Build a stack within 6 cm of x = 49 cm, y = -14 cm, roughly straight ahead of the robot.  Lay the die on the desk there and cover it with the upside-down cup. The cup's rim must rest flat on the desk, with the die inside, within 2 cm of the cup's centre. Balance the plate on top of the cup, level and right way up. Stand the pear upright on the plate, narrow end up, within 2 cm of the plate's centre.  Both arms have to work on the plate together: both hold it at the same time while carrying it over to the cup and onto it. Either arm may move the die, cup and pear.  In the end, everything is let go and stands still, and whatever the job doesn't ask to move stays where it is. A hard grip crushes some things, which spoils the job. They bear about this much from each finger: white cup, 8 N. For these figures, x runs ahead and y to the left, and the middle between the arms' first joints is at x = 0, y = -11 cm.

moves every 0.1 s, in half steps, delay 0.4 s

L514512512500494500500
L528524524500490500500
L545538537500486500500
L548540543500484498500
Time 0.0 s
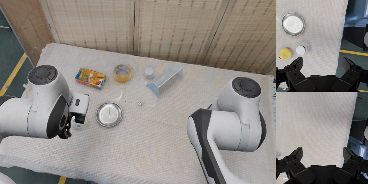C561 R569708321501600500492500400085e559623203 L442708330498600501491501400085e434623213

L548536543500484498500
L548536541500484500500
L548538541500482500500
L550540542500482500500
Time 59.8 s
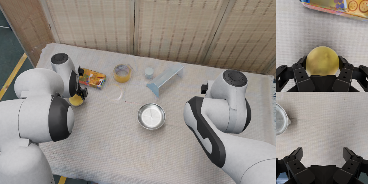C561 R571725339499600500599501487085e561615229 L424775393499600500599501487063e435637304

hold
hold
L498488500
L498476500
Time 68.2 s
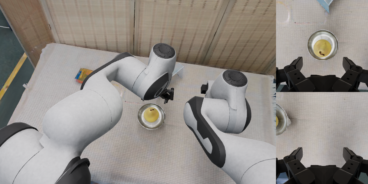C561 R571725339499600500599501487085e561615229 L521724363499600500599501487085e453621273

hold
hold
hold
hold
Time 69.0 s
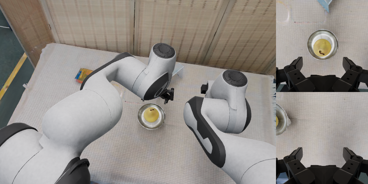C561 R571725339499600500599501487085e561615229 L521724363499600500599501487085e453621273

hold
hold
hold
hold
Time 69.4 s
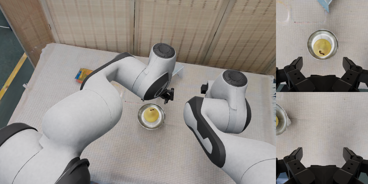C561 R571725339499600500599501487085e561615229 L521724363499600500599501487085e453621273

done
